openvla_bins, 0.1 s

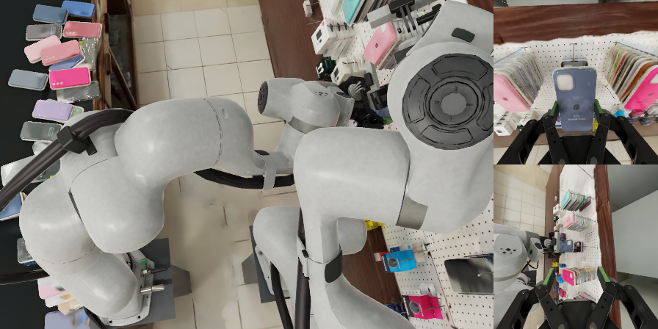R 278 -140 559, 37 -28 89, 84 -31 -44, 91. L 346 -144 864, 92 -1 40, 15 94 -31, 75. Camera 1423, 8 -32 -94

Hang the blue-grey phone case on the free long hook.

128 128 128 128 128 128 255 129 128 129 128 128 128 98
